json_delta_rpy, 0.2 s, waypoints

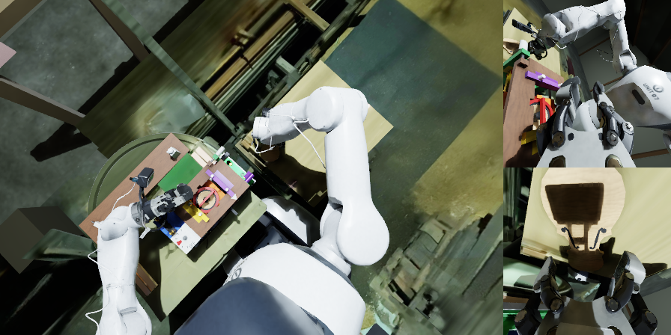R 318 -385 36, -7 -12 -99, -81 -57 12, 109. L 375 -18 338, -41 -91 12, -36 28 89, 23. Camera 231 -151 1132, 7 -8 -99, -73 -68 0

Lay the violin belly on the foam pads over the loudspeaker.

{"right": {"position": {"x": 0.0, "y": 0.0, "z": -11.0}, "rotation": {"roll": 0.1, "pitch": 0.0, "yaw": 0.1}, "grip": 0.92}, "left": {"position": {"x": 0.2, "y": 0.0, "z": 0.2}, "rotation": {"roll": -0.1, "pitch": 0.0, "yaw": 0.1}}}
